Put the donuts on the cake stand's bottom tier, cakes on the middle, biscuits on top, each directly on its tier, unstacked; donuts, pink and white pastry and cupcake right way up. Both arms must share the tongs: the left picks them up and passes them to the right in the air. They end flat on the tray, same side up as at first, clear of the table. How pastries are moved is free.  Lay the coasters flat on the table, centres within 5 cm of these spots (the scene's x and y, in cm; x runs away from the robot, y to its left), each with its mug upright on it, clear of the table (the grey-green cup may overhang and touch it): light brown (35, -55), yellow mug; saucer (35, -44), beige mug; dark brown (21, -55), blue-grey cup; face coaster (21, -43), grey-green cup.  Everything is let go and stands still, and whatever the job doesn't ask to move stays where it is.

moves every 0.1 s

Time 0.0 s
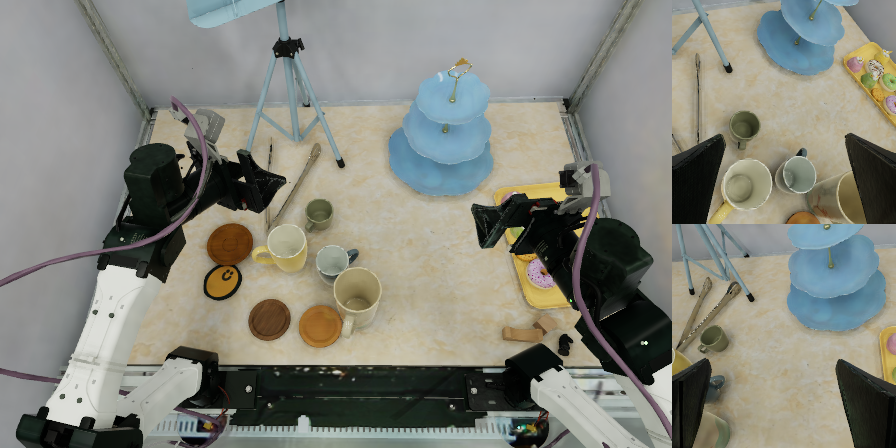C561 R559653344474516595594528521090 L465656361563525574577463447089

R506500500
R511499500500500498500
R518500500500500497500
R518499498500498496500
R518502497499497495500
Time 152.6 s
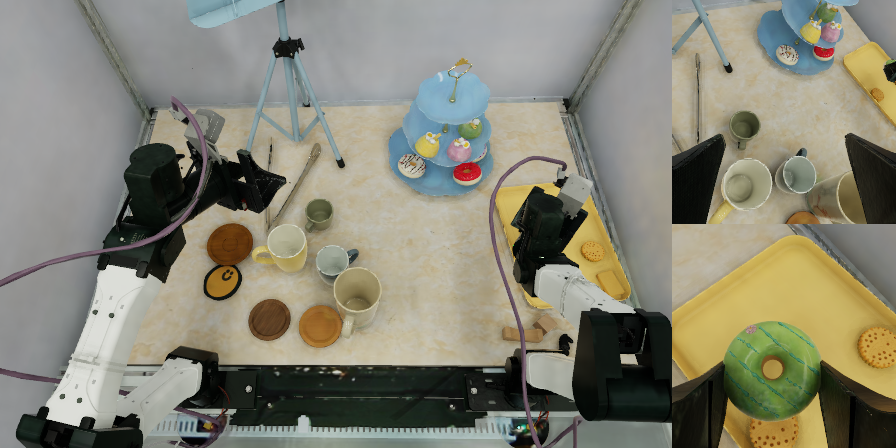C561 R604712372555536575581498441060 L465656361563525574577463448089

R473494514506491497500
R473494512506492497500
R471493512506492497500
R462493515507490497500
R471493511506492498500
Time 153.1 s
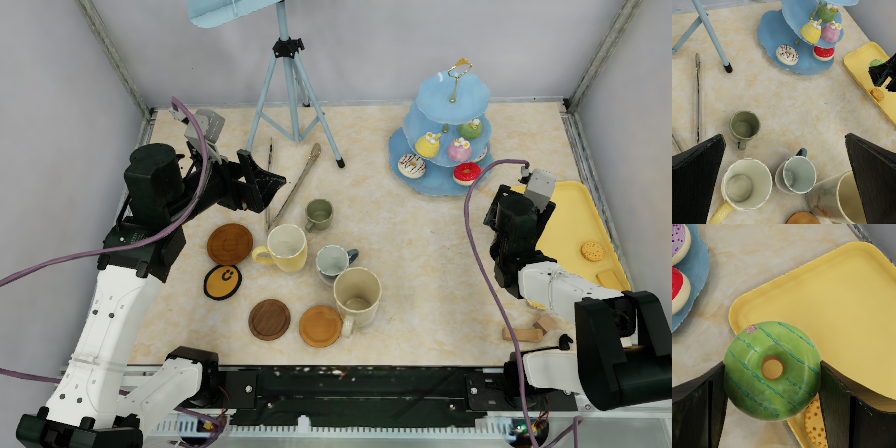C561 R589713377543533584590498456060 L465656361563525574577463448089

R473490510507494498500
R471485510508495498500
R462484511509493498500
R471485510507495499500
R473480512508497500500
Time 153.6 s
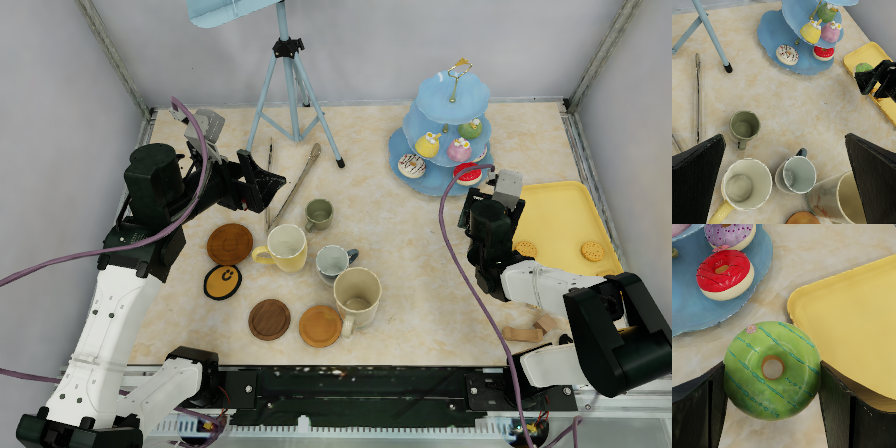C561 R576713379533531589594496466060 L465656361563525574577463448089

R471475514509497500500
R463472517510496500500
R459472520508494501500
R461474522506494502500
R467477521504495503500
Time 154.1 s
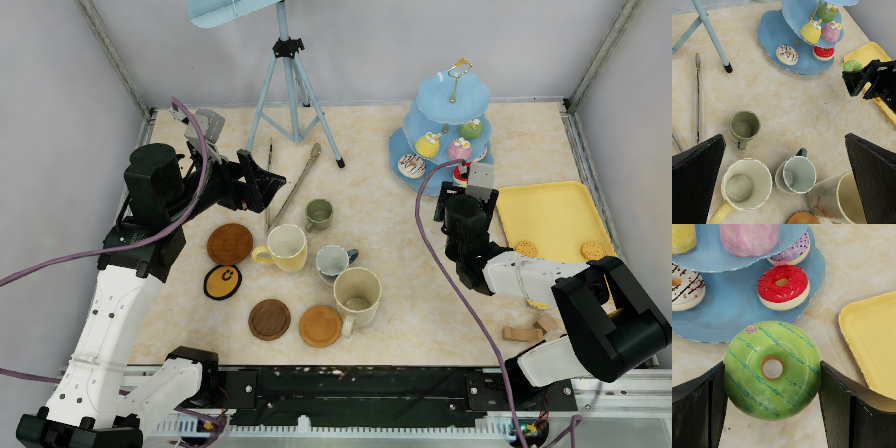C561 R560709384524527593597497476060 L465656361563525574577463448089

R472485521500494503500
R476493521497494502500
R481502526496493502500
R483507530496493503500
R490509527498495503500
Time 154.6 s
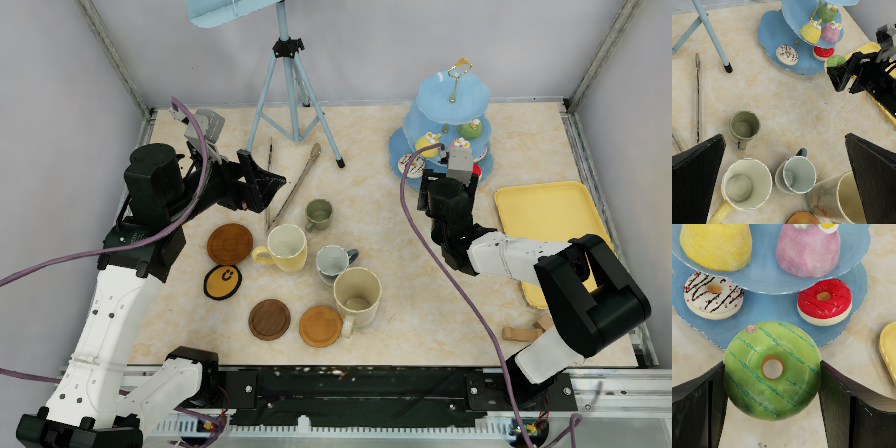C561 R552711391517532593599496484060 L465656361563525574577463448089

R496505524500497503500
R500502523501499503500
R501499527503500504500
R501499531503500505500
R501501532503500505500
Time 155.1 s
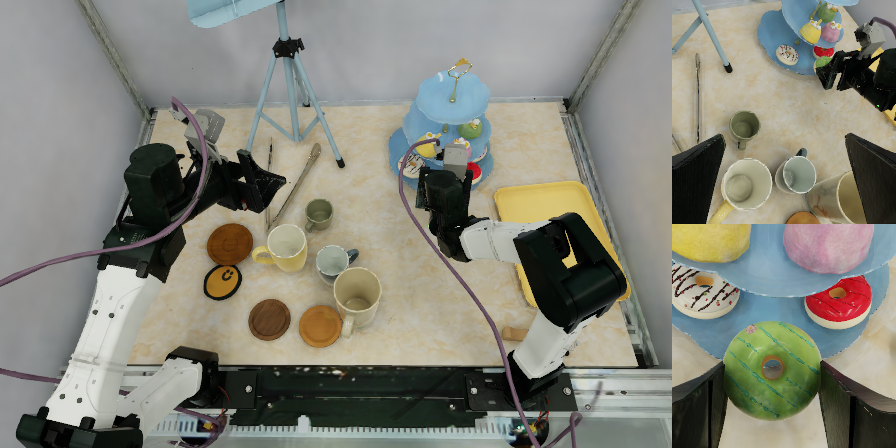C561 R553719397517538591599494484060 L465656361563525574577463448089

R501501530503500505500
R500499528504500505500
R499493522505500505500
R499492520505500505500
R499491519505500505500
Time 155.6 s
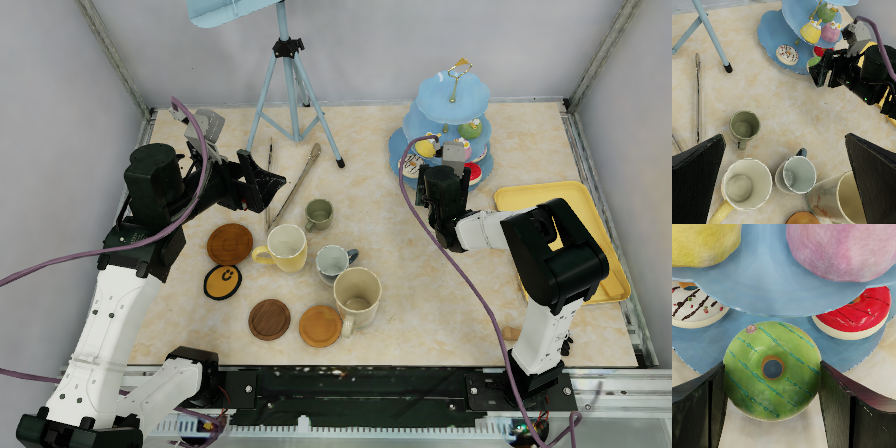C561 R553725402516542589599494485060 L465656361563525574577463448089

R499490519505501505500
R500492518505501504500
R500492516505501504500
R500492515504501505500
R501494515504501505500
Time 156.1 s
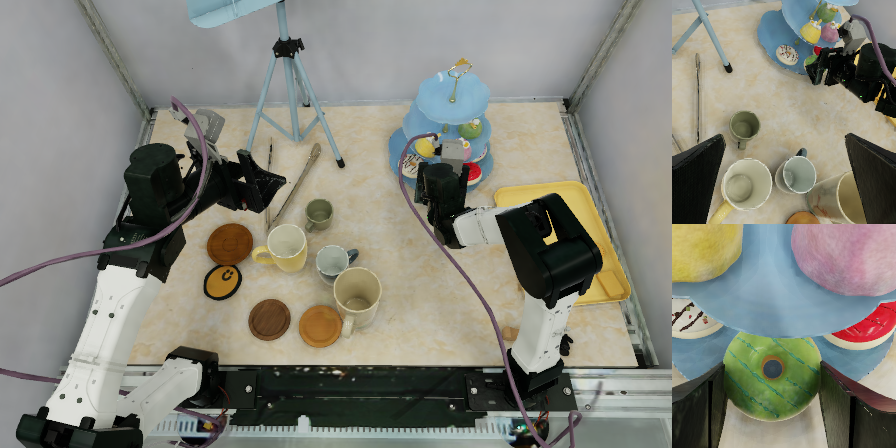C561 R553726404516542589599494484060 L465656361563525574577463448089

R501497515503501504500
R501498514503501504500
R501497512502501504500
R501497509502501504500
R501497507502501504500
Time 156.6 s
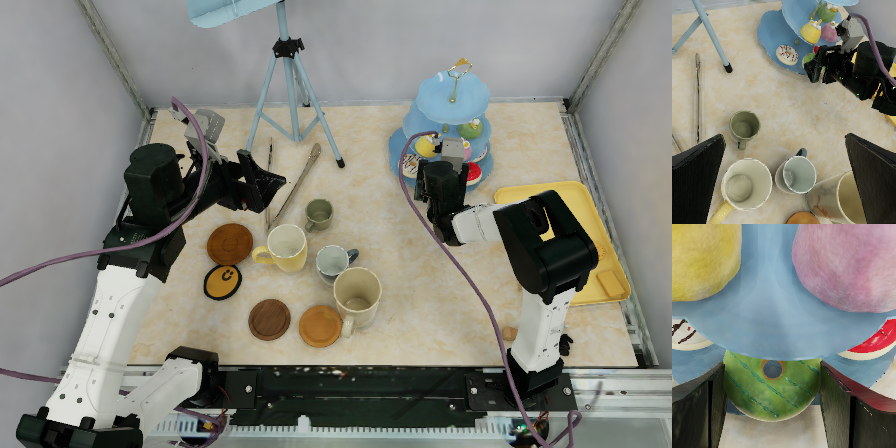C561 R553727406517541590599495484060 L465656361563525574577463448089

R501496507502501503500
R501496507502500503500
R501496507502500503500
R501496507502500503500
R501496507502500503500
R501496507502501503500
R500496506502501503500
R500496505501501503500
R499495504
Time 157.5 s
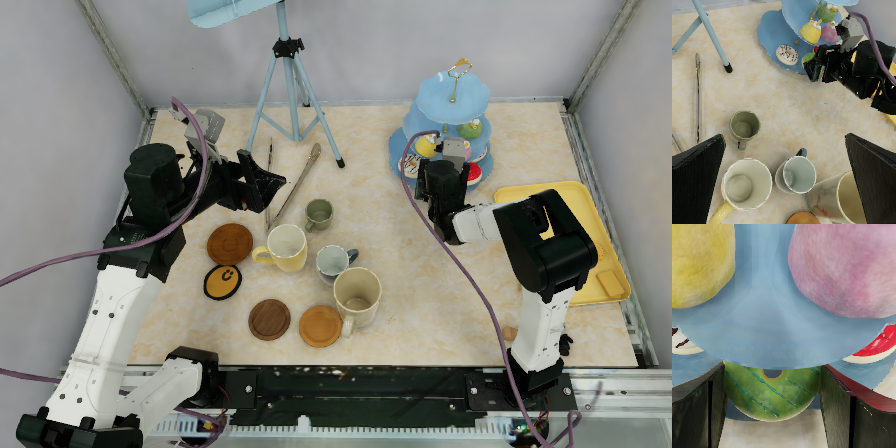C561 R554727407516541590599497484060 L465656361563525574577463448089

R499495504
R499495504
R499496503
R500496503
R500495503
R500495503
R500496503
R500495503
R500495503
R500495503
R500495503
R500496503
R500495503
R500496503
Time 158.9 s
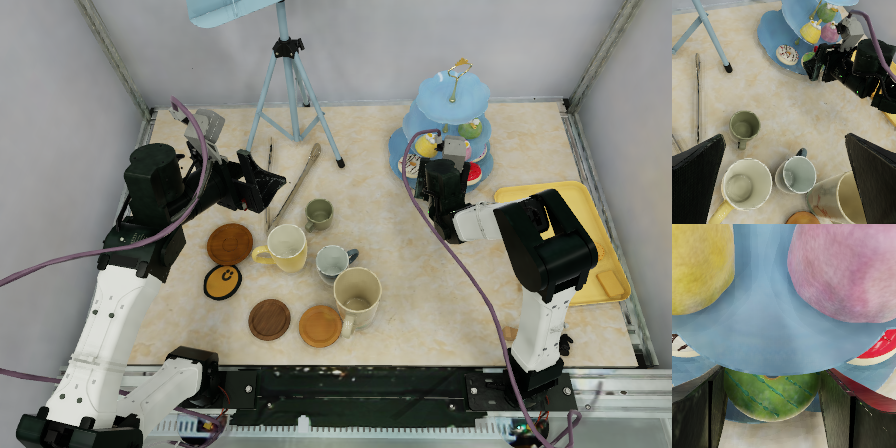C561 R554727408516541590599498483060 L465656361563525574577463448089

R500496502
R500496502
R500496502501500500514
R500496502501500500514
R500496502501500500511
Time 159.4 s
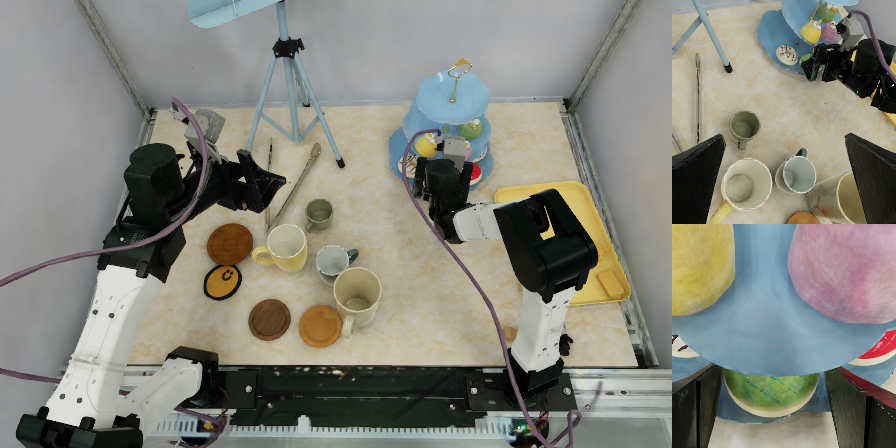C561 R554727408516541590599498483073 L465656361563525574577463448089

R500496502
R500496502
R500496502
R499489497502500500500
R499483492503500500500
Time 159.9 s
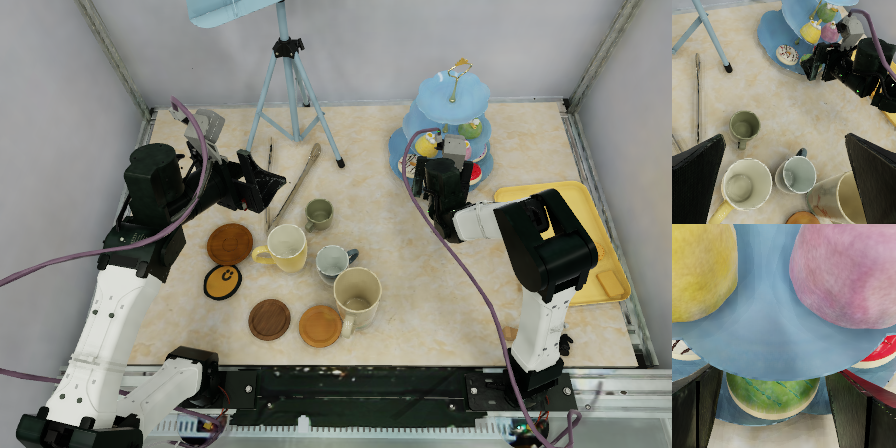C561 R553726408516541590599499483073 L465656361563525574577463448089

R498476487504499499500
R498469483505499499500
R498465472506499498500
R495467463506499497500
R497468453504500496500
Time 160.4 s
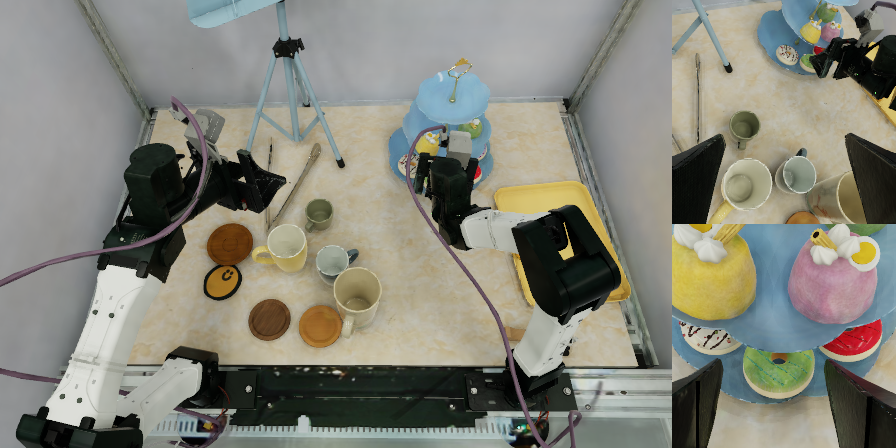C561 R552714402513534593599502485073 L465656361563525574577463448089

R500468450503502496500
R516474454503507496500
R529482458503512495500
R535495466501513495500
R541504471499513495500
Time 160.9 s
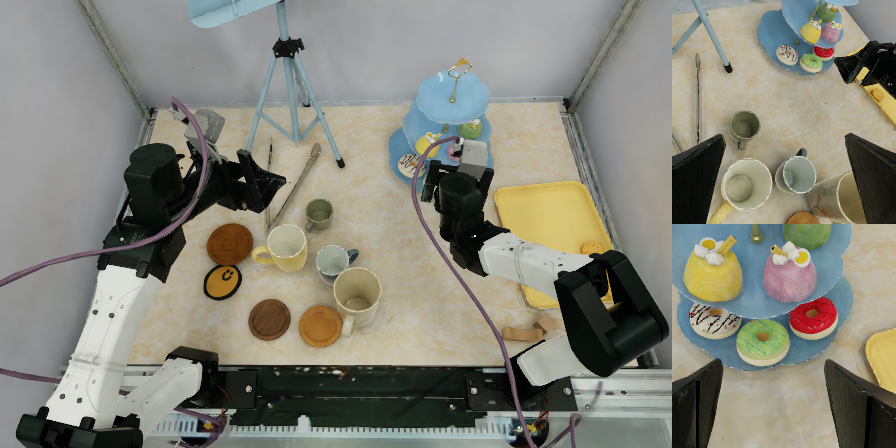C561 R556701390519526594598502479073 L465656361563525574577463448089

R545506476499512496500
R551506477499511497500
R543506481499509497500
R541506483498507497500
R539509484498504497500
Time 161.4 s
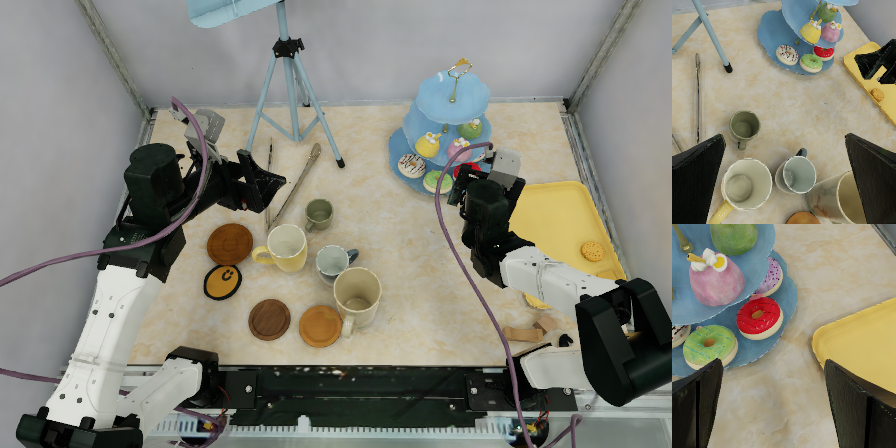C561 R572700385531524592594502467073 L465656361563525574577463448089

R544512484497504497500
R535512485497502497500
R530508487497501498500
R531507486497501498500
R538508484496502498500
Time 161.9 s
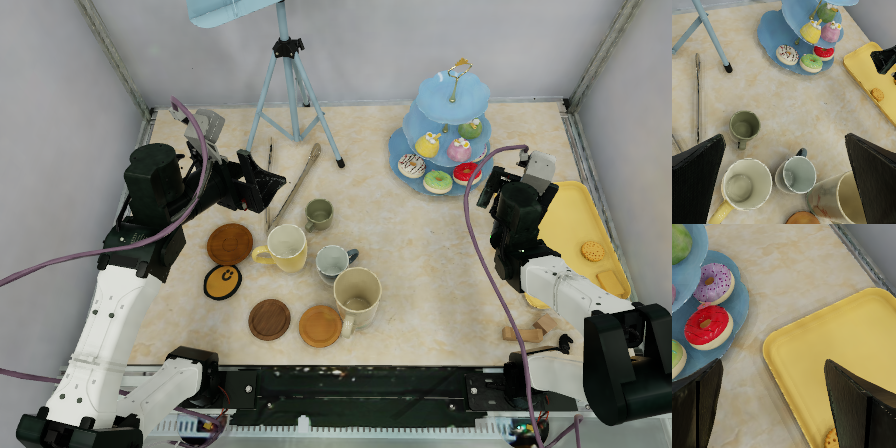C561 R588700382539524589591502460073 L465656361563525574577463448089

R532510484495502498500
R528511484494501499500
R528512482493502500500
R536511480493504500500
R529510482494504500500
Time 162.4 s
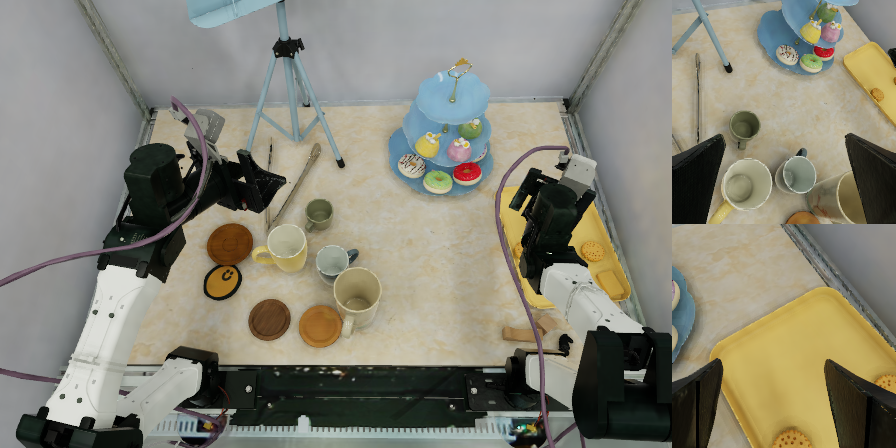C561 R604699377547527584587502451073 L465656361563525574577463448089

R526509483493504500496
R527507483492504501500
R534504481492506502500
R528498485495506501500
R526496487496505501500
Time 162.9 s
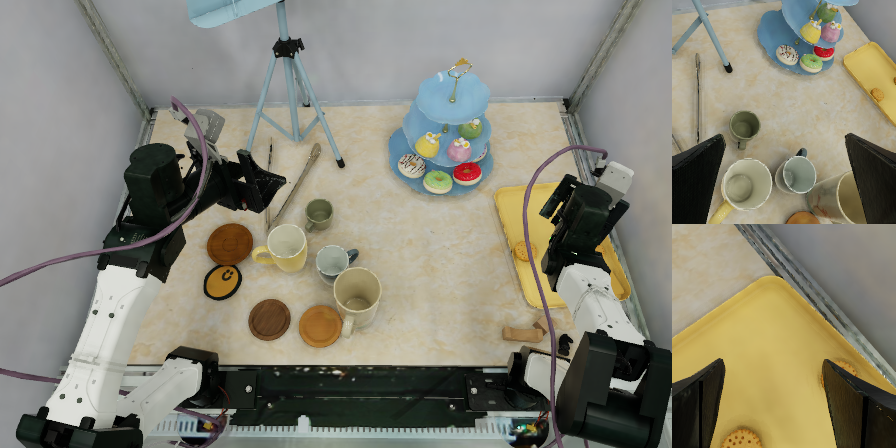C561 R617700371555534576581500441070 L465656361563525574577463448089

R527498487495504502500
R525499488495504502500
R526500487494504503500
R520505489492502504500
R518510489491501505500
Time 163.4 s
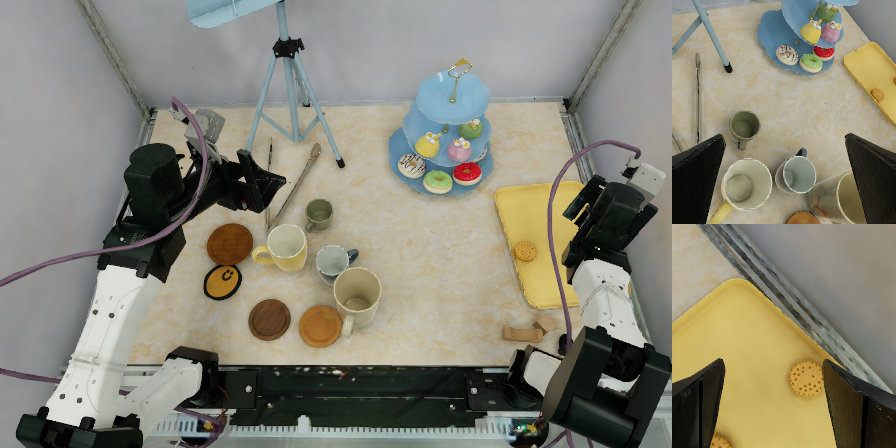C561 R628699366560540569575501434070 L465656361563525574577463448089

R518513488491501505500
R512516491492499505500
R509517493492498505500
R507518495494497504500
R506518496495498503500
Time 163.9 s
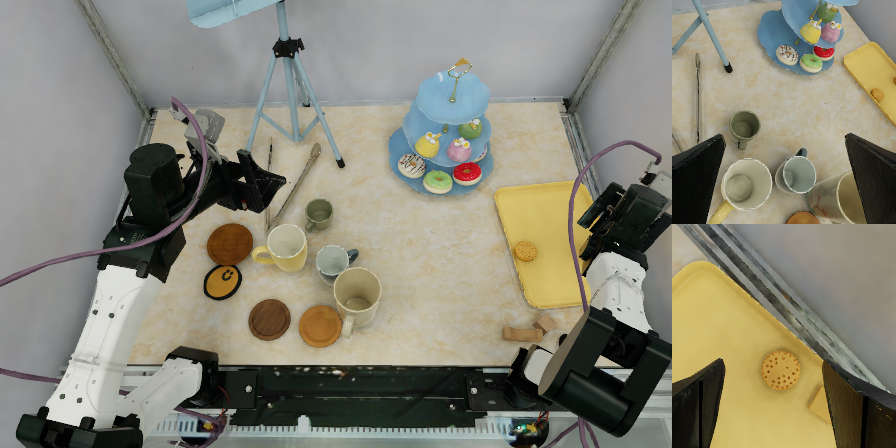C561 R635705362559550563573501432070 L465656361563525574577463448089

R504521497496498502500
R502524499497498501500
R500520499498497500500
R499520499
R498520498
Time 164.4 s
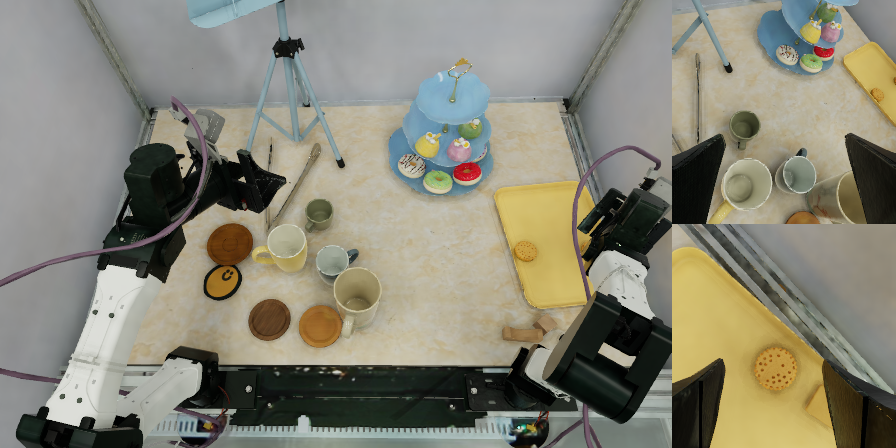C561 R636710362557553562573501432070 L465656361563525574577463448089

R498518499
R498518498
R498516498
R498516498
R498517497
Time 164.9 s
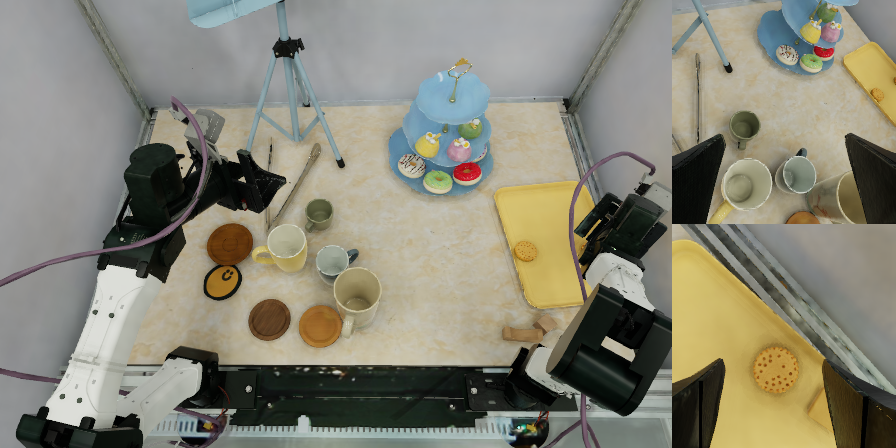C561 R636714362557553563573501432070 L465656361563525574577463448089

R498517497
R498516497
R498513497
R498510497
R498508497
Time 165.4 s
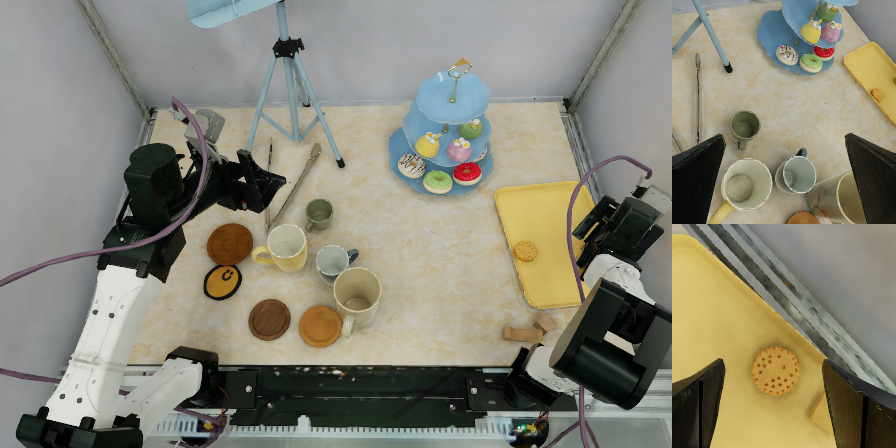C561 R636716362557553563574501432070 L465656361563525574577463448089

R497508497
R497509496
R497509496
R497509496
R497509496
R497509496
R497510496
R497509496
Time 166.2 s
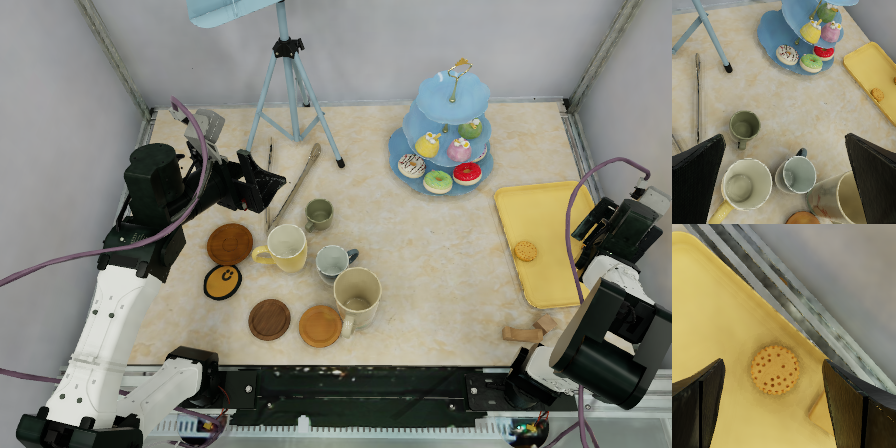C561 R636717362557552563574500433070 L465656361563525574577463448089

R498506498
R499502499
hold
R499502499
R499502499
R499502499
R499502499
R499502499
R499502499
R499502499
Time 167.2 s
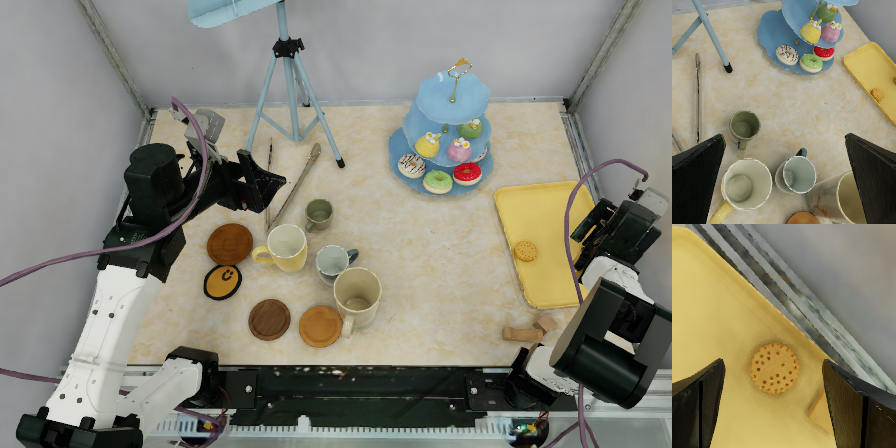C561 R636718362557553563574500433070 L465656361563525574577463448089

R499502499
hold
hold
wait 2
R500506500
R500512500
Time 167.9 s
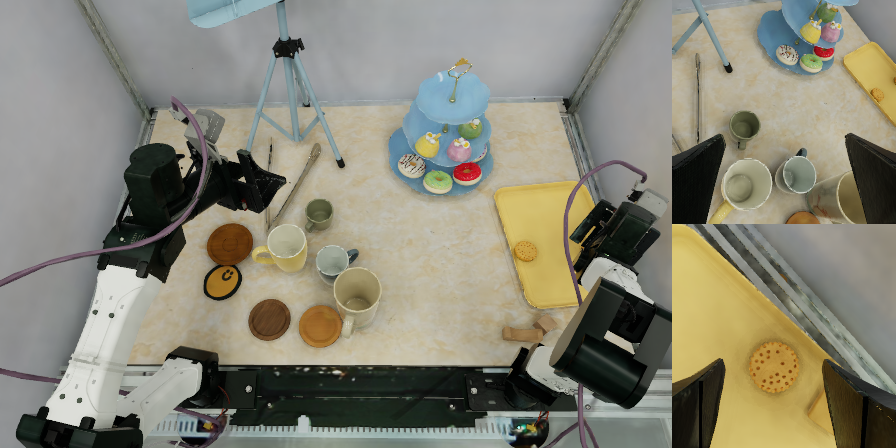C561 R636719361557553563574499433070 L465656361563525574577463448089

R500519500
R500521501
R501512503
R502507504
R503504505503500498500
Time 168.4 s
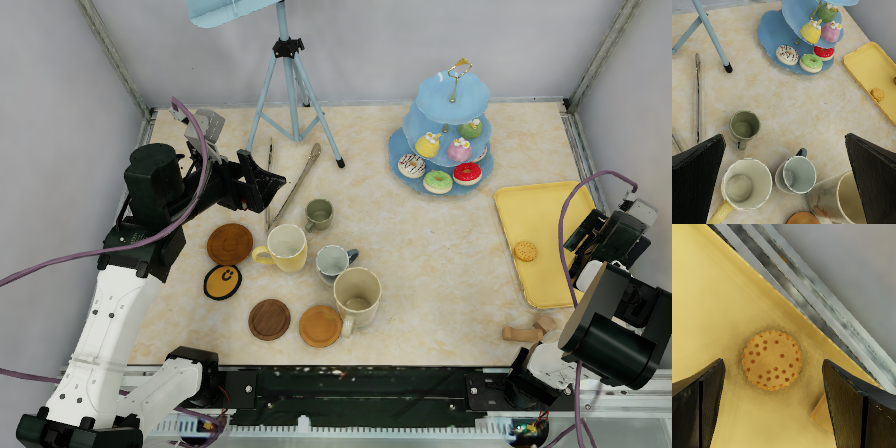C561 R635726361556554562574499433070 L465656361563525574577463448089

R502504504503500498500
R501507503
R501505503
R501503504
R501504503
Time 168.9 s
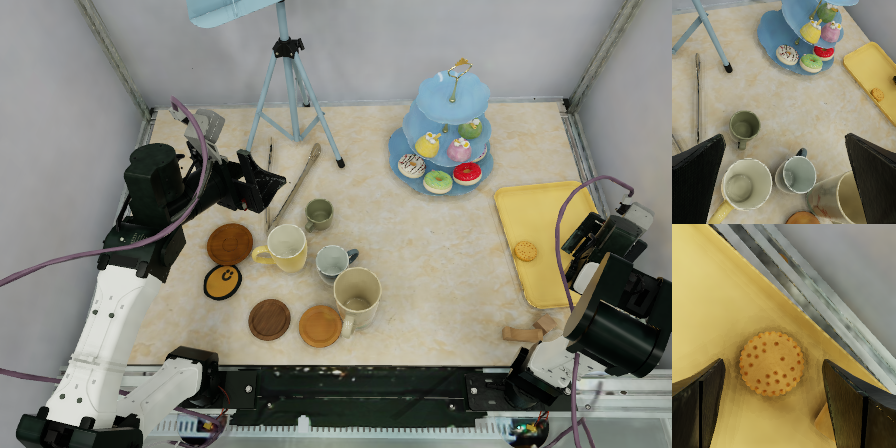C561 R636730361557553563574499433070 L465656361563525574577463448089

R500506502
R500506502
R500504502
R500500503
R501498503
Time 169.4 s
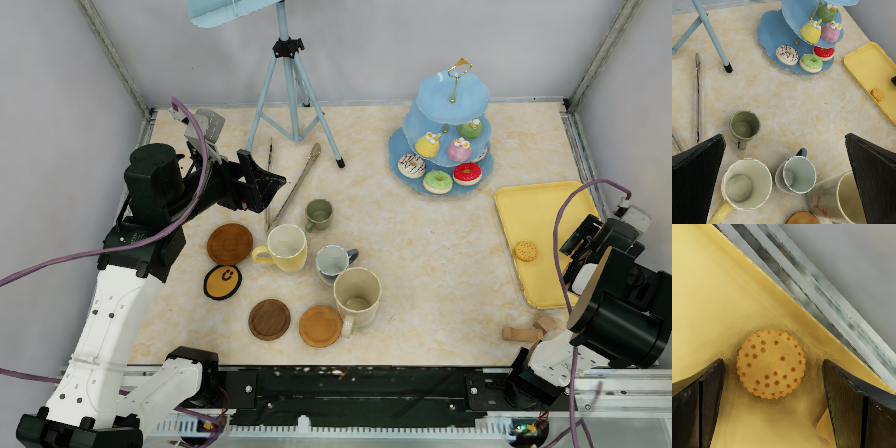C561 R636732361557553563574499433070 L465656361563525574577463448089

R500498502
hold
hold
R500500501500500500495
R499500501500500500495
R500500501500500500492
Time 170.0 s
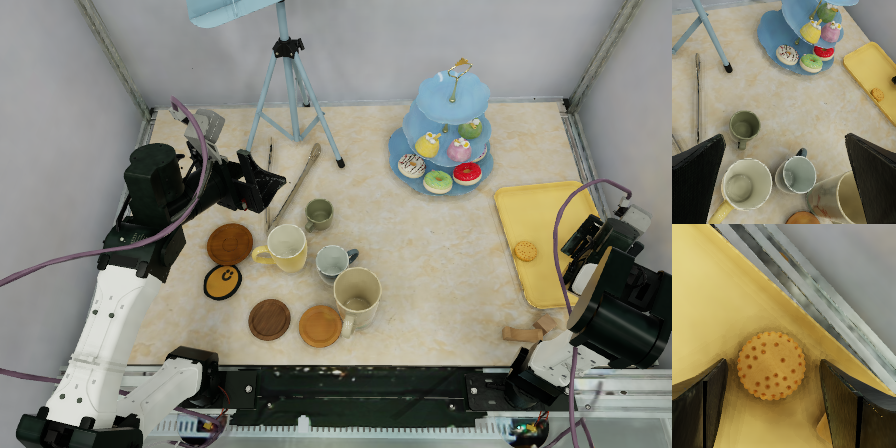C561 R636731361557552563574500433065 L465656361563525574577463448089

R500500501500500500492
R500500501500500500492
R499500501500500500492
R499500501500500500492
R500500501500500500492
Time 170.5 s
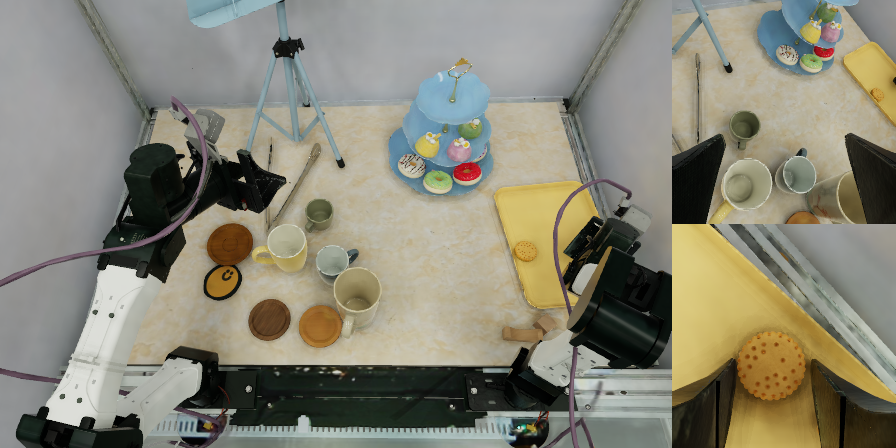C561 R636731361557552563574500433051 L465656361563525574577463448089

R500500501500500500492
R500499501500500500492
R500500501500500500492
R500500501500500500495
R500500501500500500495
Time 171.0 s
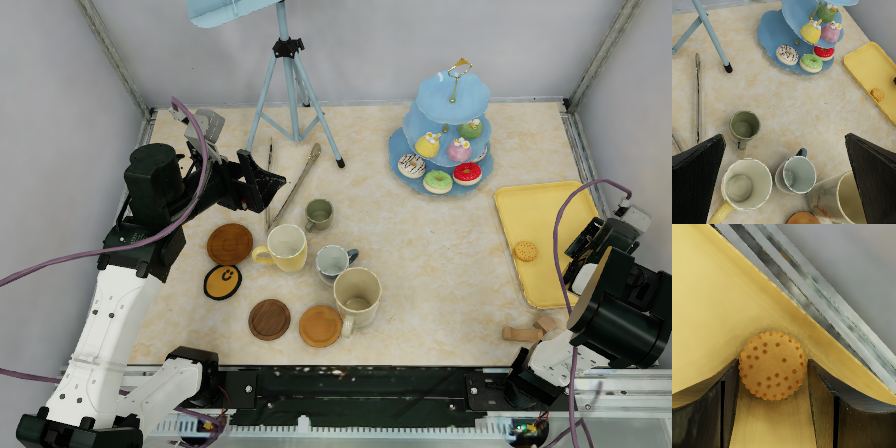C561 R636731361557552563574500433047 L465656361563525574577463448089

R500500501500500500506
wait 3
R500490501
R500480501
R500466500
R501452502
R495439508502499499500
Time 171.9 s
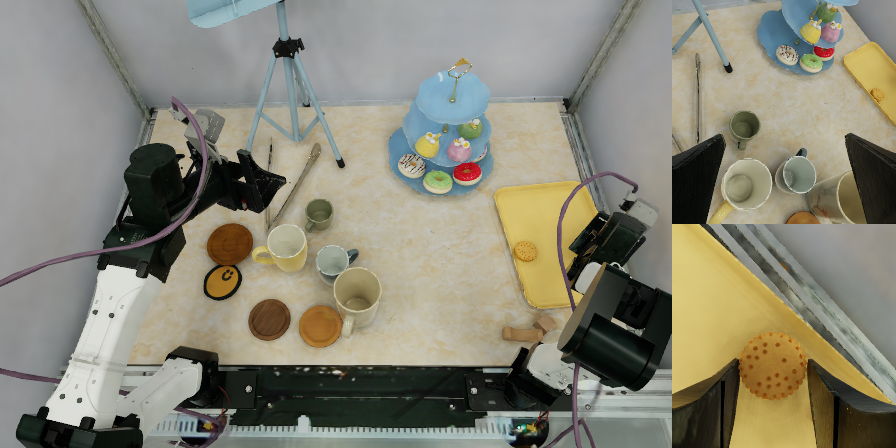C561 R636723361558551564574500433047 L465656361563525574577463448089

R487437510502498499500
R474439512501497499500
R467440513501497498500
R463441514501499498500
R464440513502500498500
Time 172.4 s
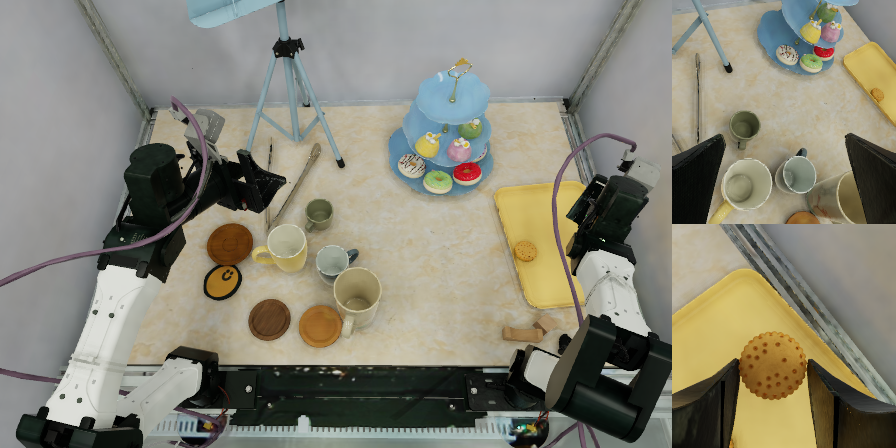C561 R624698370553544573581499441047 L465656361563525574577463448089

R465439513503501497500
R466439512504502497500
R464440512504503497500
R463440512505503497500
R460443513504505498500
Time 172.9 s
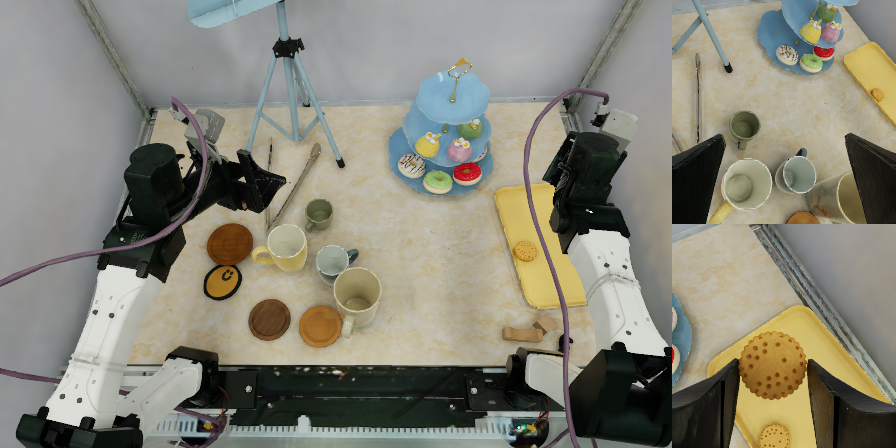C561 R607675380549536579585499448047 L465656361563525574577463448089

R459450513502506499500
R462463511499507500500
R467474506498508500500
R472480502498509500500
R483485498498509500500
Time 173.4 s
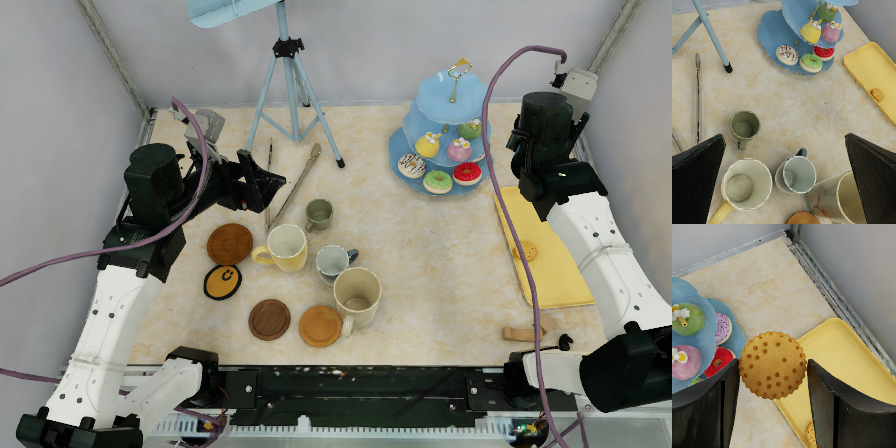C561 R588663387548535581586499449047 L465656361563525574577463448089

R481484498500507499500
R478482499501506499500
R469479502502505499500
R476481501502505499500
R478482501502505499500
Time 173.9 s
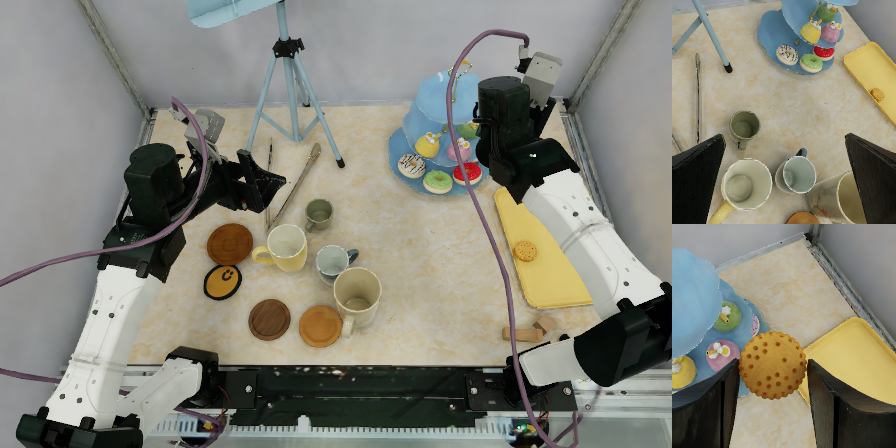C561 R575659391547534581587499450047 L465656361563525574577463448089

R478483500502505499500
R470479503503504499500
R466480506503503498500
R468483508502504498500
R473485508502504498500
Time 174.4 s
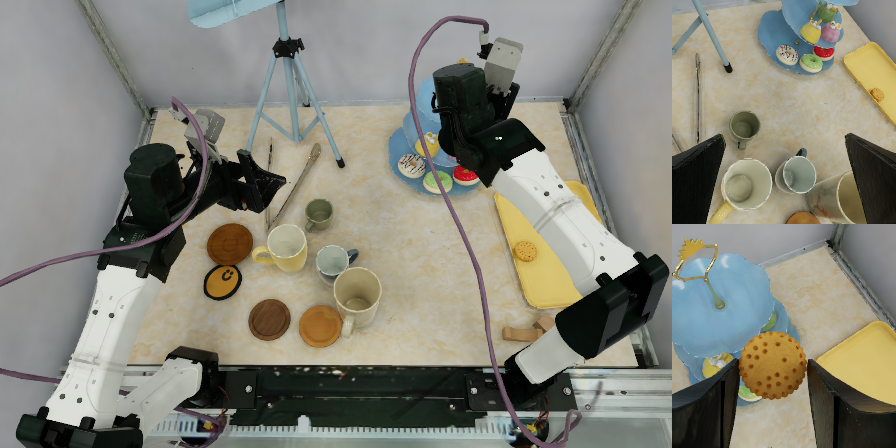C561 R559654396545532583588499452047 L465656361563525574577463448089

R475487512501505498500
R476489515501505498500
R482490513501505498500
R484495516501505498500
R486497519500505498500
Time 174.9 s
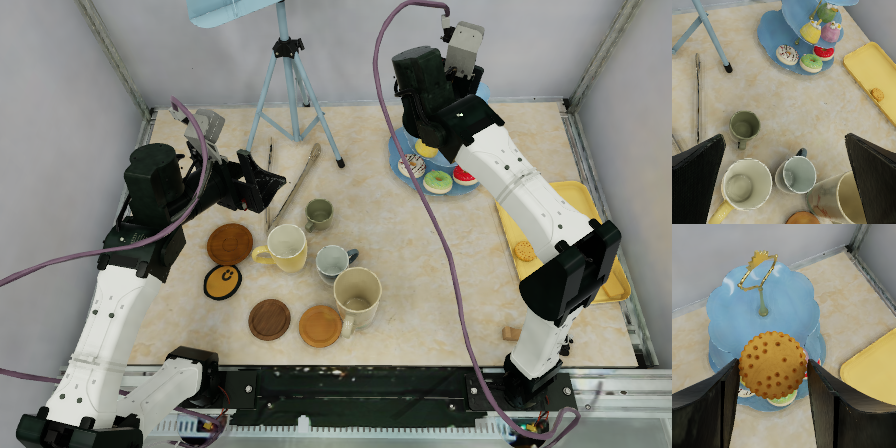C561 R548653405545532583588499453047 L465656361563525574577463448089

R487496524501505499500
R488499525500505499500
R493503519499505499500
R496502516499505499500
R501502512499504499500
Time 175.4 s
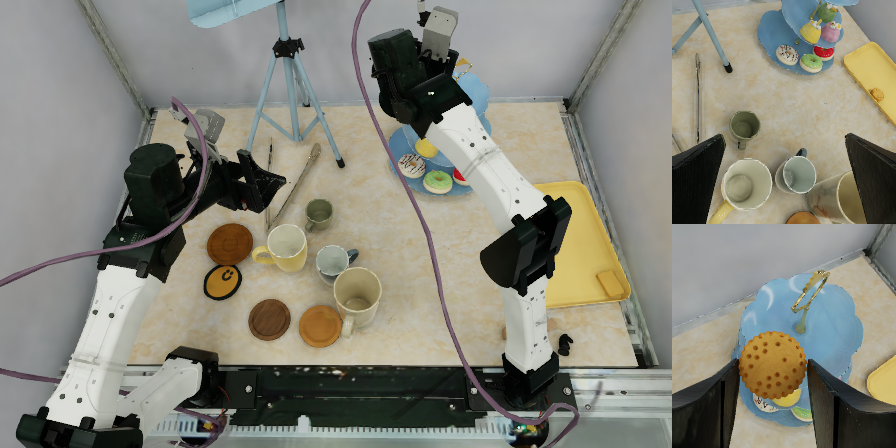C561 R540656416546532583588499452047 L465656361563525574577463448089

R503501510499504499500
R505505509499504499500
R505507511499504499500
R509510509499504499500
R511510507500504499500
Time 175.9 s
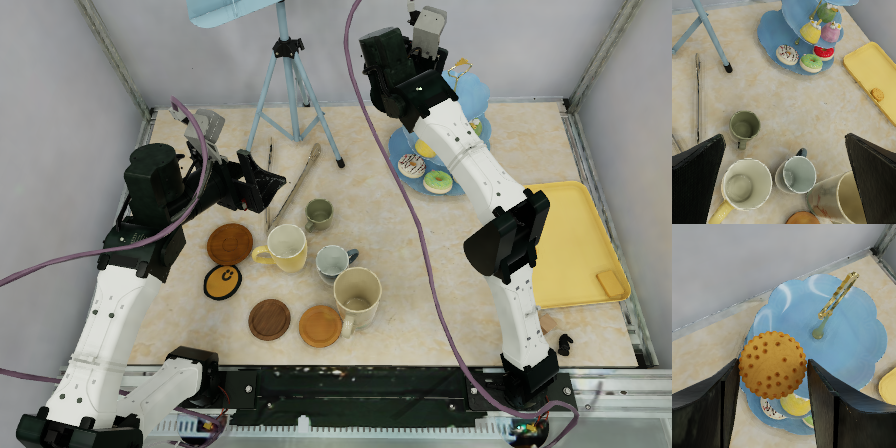C561 R538660422547533582587498451047 L465656361563525574577463448089

R512508504500503500500
R511508503
R513509504500503501500
R514510505500504502500
R513504503501504503500
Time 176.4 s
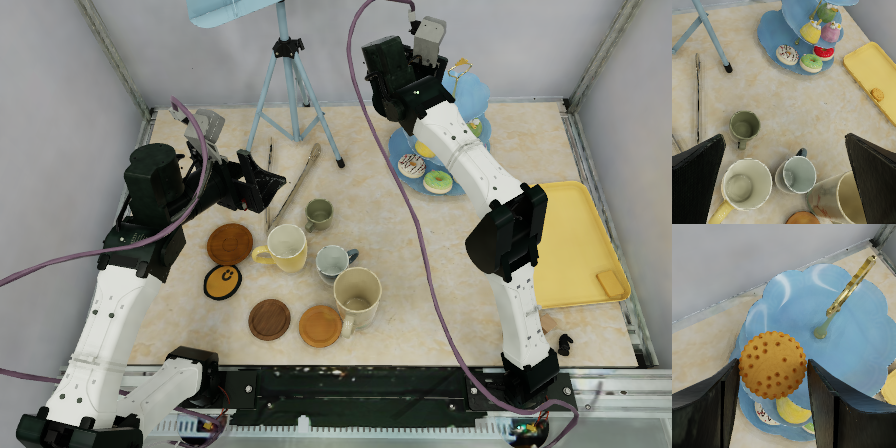C561 R540668425549534580586496450047 L465656361563525574577463448089

R511507502501504503500
R509512502499504503500
R507513501499503502500
R507510501499503502500
R507511500499503502500
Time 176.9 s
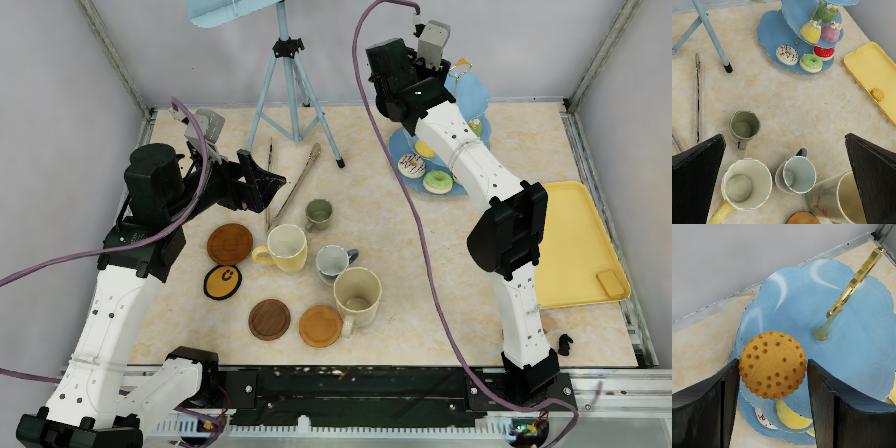C561 R542671426549536579585498448047 L465656361563525574577463448089

R506512499499504502500
R506511499499504501500
R506511499499503501500
R507513499498503500500
R507513499498503500500
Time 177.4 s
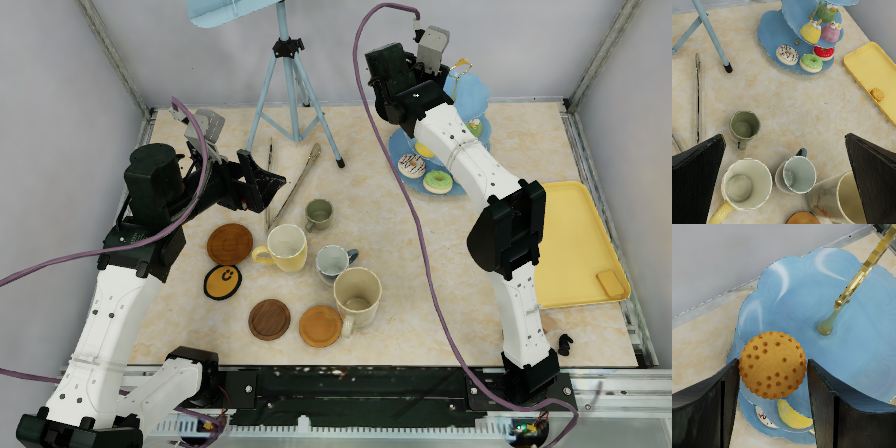C561 R542675426550537578585498447047 L465656361563525574577463448089

R507508499499503501500
R507505499500503501500
R507505499499503501500
R507504498499503500500
R506502498500503500500
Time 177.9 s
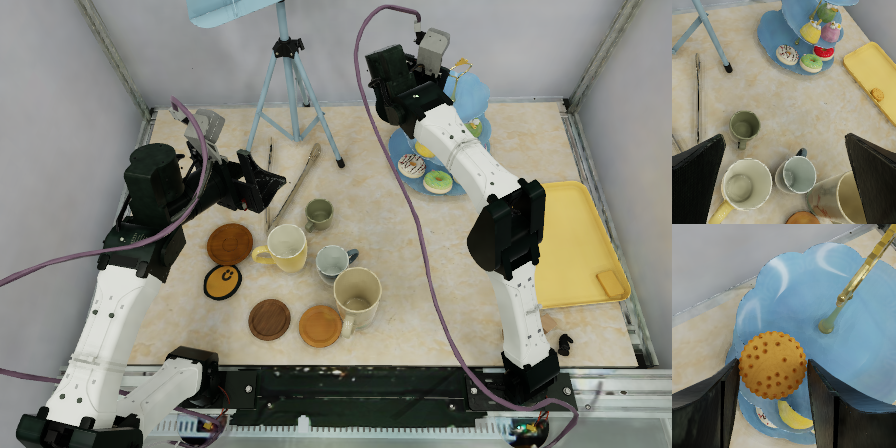C561 R542676426550538578585498447047 L465656361563525574577463448089

R506502498
R506502498
R506502498
R507502498
R507502498
R507502498499503500500
R507502498499503500500
R507502498499503500500
R507502498
R507501497
R506500497
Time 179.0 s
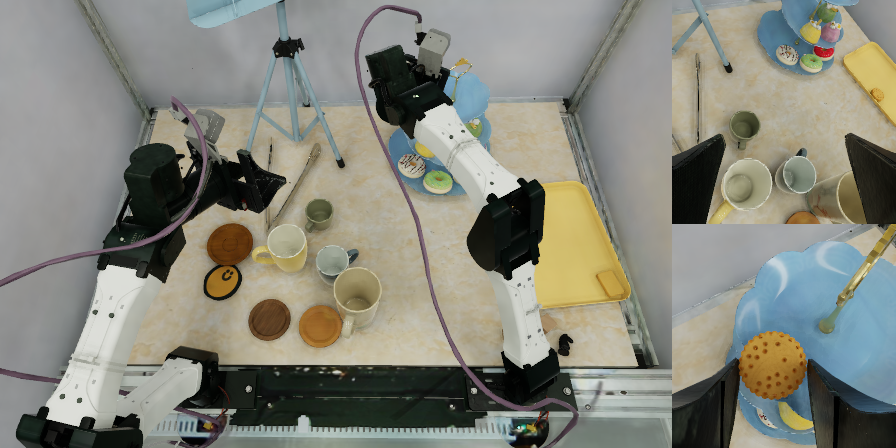C561 R542676427550538578584499446047 L465656361563525574577463448089

R506499497
R506499497
R505499498
R505499498
R505499498
R505498498
R505497498
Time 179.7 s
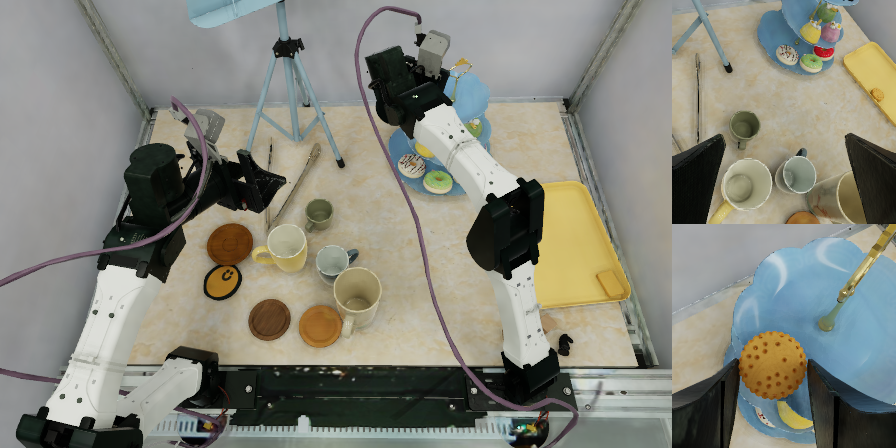C561 R542677426551539577584498446047 L465656361563525574577463448089

R505496498
R504496499
R504497499
R503497499
R502497499
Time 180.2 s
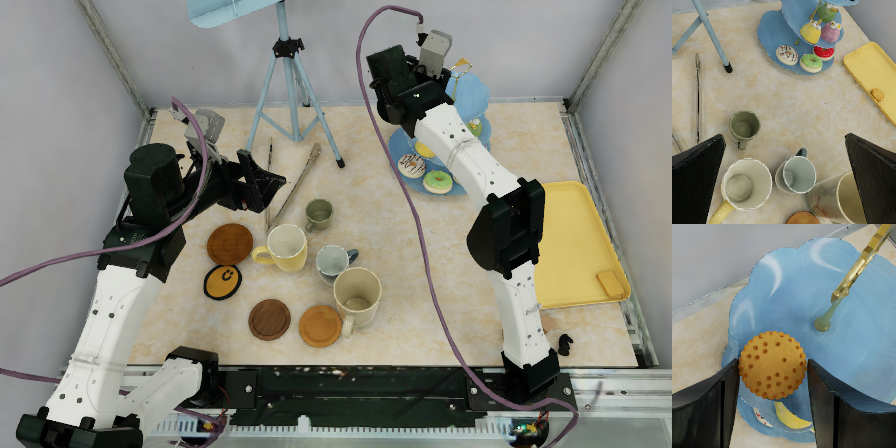C561 R543677426551539577584498445047 L465656361563525574577463448089

R502497499501501499514
R502497499501501499512
R502497499501501499509
R502497499
R502497499
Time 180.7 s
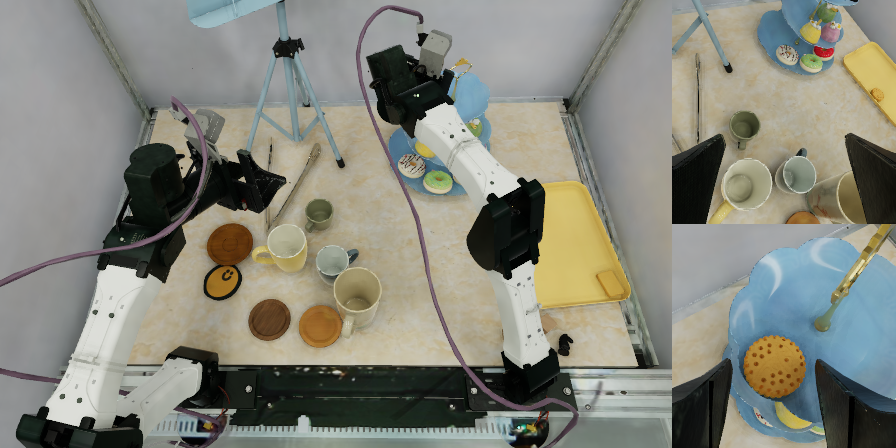C561 R543677426551539577584498445059 L465656361563525574577463448089

R502497499
R501488498502500499500
R500480496
R498470494503498498500
R496461492504497498500
R495456489504497496500
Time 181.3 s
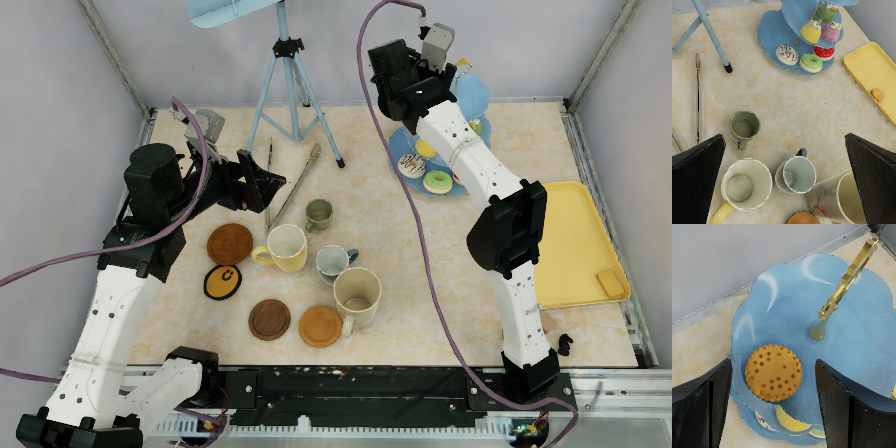C561 R543672426552537577583499445059 L465656361563525574577463448089

R492450484504496496500
R491450472503497497500
R493458462501499497500
R500473451498502498500
R507479445498504500500
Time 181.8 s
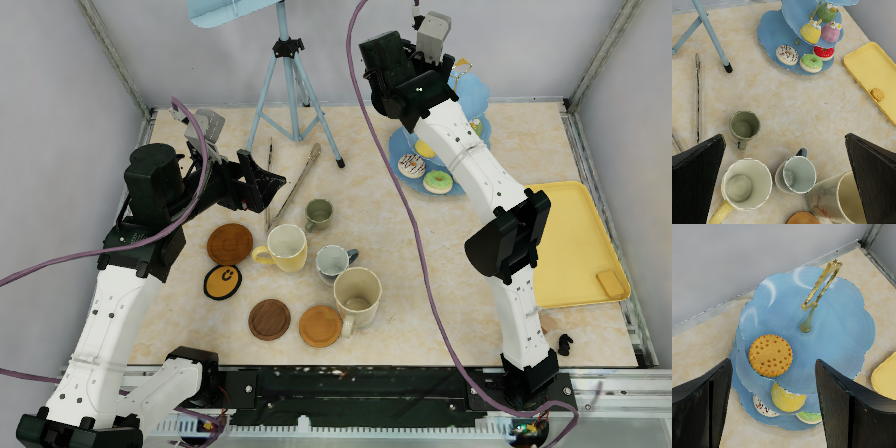C561 R540661418551534579584498446059 L465656361563525574577463448089

R512485445499506501500
R518495446498508502500
R520505449498509502500
R521514450497510502500
R516512461497507501500
